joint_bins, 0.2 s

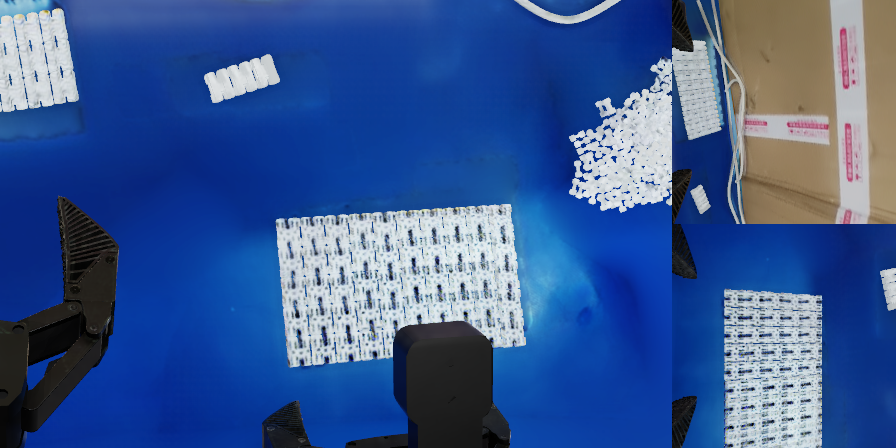R joints 14 -22 64 -105 -52 11 -70, 125 -7 16, 42 -2 -91, -5 -100 0, 95. L joints 58 9 5 -144 5 27 -5, 274 226 200, 81 -13 -58, -16 -99 -1, 95. Camera 158 180 847, 10 -22 -97, -14 -97 21

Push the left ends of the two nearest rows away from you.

128 127 128 127 127 129 130 148 128 128 128 128 128 128 128 255
